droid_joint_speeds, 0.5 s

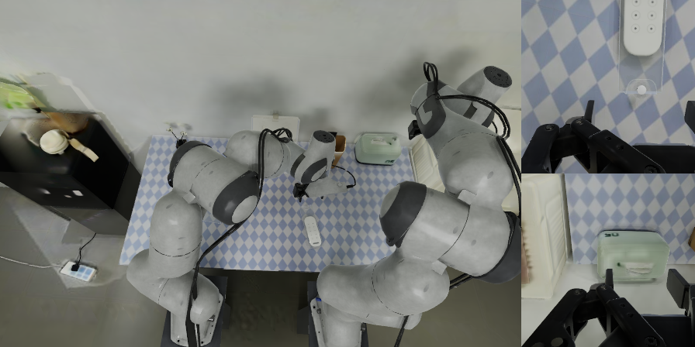R joints -15 0 -14 -116 7 126 -34, 533 -508 319, 19 2 -98, -1 100 2, 57. L joints -25 27 -19 -117 -1 136 -57, 385 -161 70, -20 -2 -98, -23 97 2, 87. Camera -93 23 1136, 48 2 -88, 5 -100 1

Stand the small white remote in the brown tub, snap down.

[0.00, 0.00, 0.00, 0.00, 0.00, 0.00, 0.00, 0.35, 0.06, 0.03, -0.04, -0.03, -0.10, -0.03, 0.08, 0.00]
